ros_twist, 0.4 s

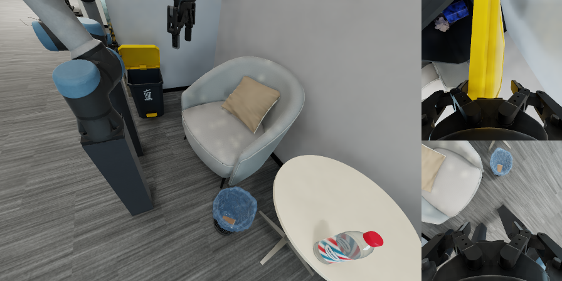R 322 -245 1052, -3 0 -100, -65 -76 2, 85. L 88 889 612, 94 -13 -31, 28 82 49, 85. Camera 161 -823 1242, 33 59 -74, 92 -38 11

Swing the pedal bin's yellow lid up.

right_twist: {linear: {x: 0.000, y: 0.000, z: 0.000}, angular: {x: 0.00, y: 0.00, z: 0.00}}
right_gripper: {position: 0.085}
left_twist: {linear: {x: -0.001, y: 0.054, z: 0.019}, angular: {x: -0.23, y: 0.09, z: 0.13}}
left_gripper: {position: 0.085}
